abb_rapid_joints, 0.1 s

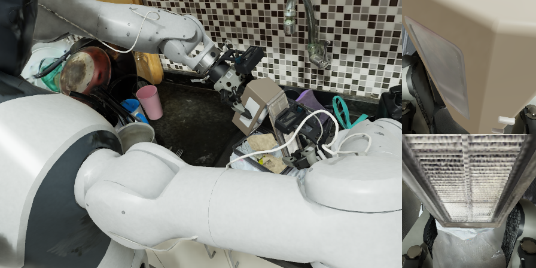R joints 92 -15 -115 -98 -41 -47 -20, 366 -354 99, 32 72 -61, 93 -37 5, 60. L joints 140 107 -132 -65 -20 -36 4, 403 -253 202, -6 -74 -67, -97 21 -15, 62. Camera -171 -520 731, 57 46 -68, 45 -87 -21
T_ROB_R: MoveAbsJ [92.1,-14.8,-115.3,-97.7,-41.1,-47.4,-20.5], vmax, fine, tool0;
T_ROB_R: g_MoveTo 60.1;
T_ROB_L: MoveAbsJ [139.8,106.9,-131.7,-65.3,-19.9,-36.4,4.3], vmax, fine, tool0;
T_ROB_L: g_MoveTo 62.5;

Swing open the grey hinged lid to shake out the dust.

T_ROB_R: MoveAbsJ [90.8,-18.9,-117.6,-95.8,-43.5,-47.2,-25.7], vmax, fine, tool0;
T_ROB_R: g_MoveTo 19.2;
T_ROB_L: MoveAbsJ [137.7,109.6,-136.0,-61.7,-23.1,-37.2,-7.5], vmax, fine, tool0;
T_ROB_L: g_MoveTo 22.4;
